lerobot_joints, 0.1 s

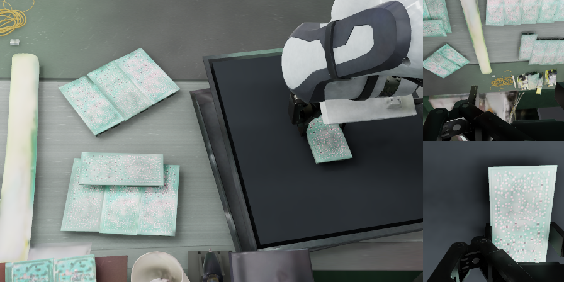R joints 13 18 -7 -127 3 145 -7, 546 -246 90, 0 0 -100, -15 99 0, 66. L joints -1 -64 11 -160 8 126 2, 350 360 411, 50 0 -87, 1 100 1, 88. Camera -4 18 852, 56 -7 -82, -4 -100 6
{"right_j1.pos": 13.1, "right_j2.pos": 18.0, "right_j3.pos": -7.2, "right_j4.pos": -127.3, "right_j5.pos": 3.2, "right_j6.pos": 145.2, "right_j7.pos": -7.0, "right_grip.pos": 75, "left_j1.pos": -1.1, "left_j2.pos": -64.3, "left_j3.pos": 10.7, "left_j4.pos": -160.4, "left_j5.pos": 7.6, "left_j6.pos": 126.4, "left_j7.pos": 2.2, "left_grip.pos": 100}

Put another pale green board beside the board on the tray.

{"right_j1.pos": 13.4, "right_j2.pos": 16.0, "right_j3.pos": -7.3, "right_j4.pos": -127.2, "right_j5.pos": 2.7, "right_j6.pos": 143.0, "right_j7.pos": -6.7, "right_grip.pos": 75, "left_j1.pos": -1.1, "left_j2.pos": -64.3, "left_j3.pos": 10.7, "left_j4.pos": -160.4, "left_j5.pos": 7.6, "left_j6.pos": 126.4, "left_j7.pos": 2.2, "left_grip.pos": 100}
